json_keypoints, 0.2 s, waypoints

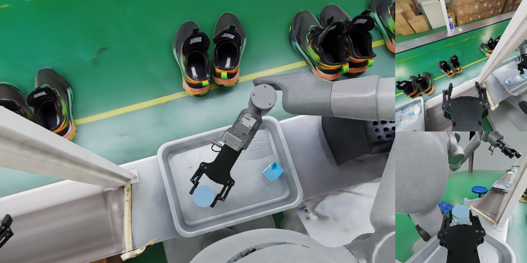R 198 28 178, -66 75 -9, 75 66 -1, 49. L 262 422 340, 76 -30 -58, -38 -92 -3, 70. Camera 180 50 942, 21 -6 -98, -29 -96 0
{"right": {"points": [276.7, -61.8, 189.1, 171.8, 5.0, 178.2, 223.3, 50.4, 177.9]}, "left": {"points": [171.0, 457.8, 410.0, 244.8, 380.4, 339.3, 279.2, 464.0, 341.6]}}

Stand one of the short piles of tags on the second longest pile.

{"right": {"points": [276.7, -61.7, 186.1, 178.3, 10.8, 175.2, 216.7, 44.8, 175.0]}}
